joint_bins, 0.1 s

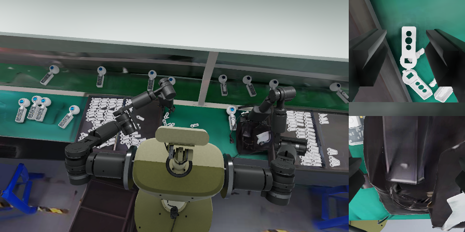R joints -51 59 87 -105 41 138 17, 403 -425 112, 1 0 -100, -3 -100 0, 78. L joints -139 -107 148 -65 -30 101 -43, 498 101 54, 9 -2 -100, -31 -95 -1, 36. Camera -199 12 1249, 48 3 -88, 9 -100 2

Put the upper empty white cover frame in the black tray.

128 128 128 128 128 128 128 255 128 128 128 128 128 128 128 100
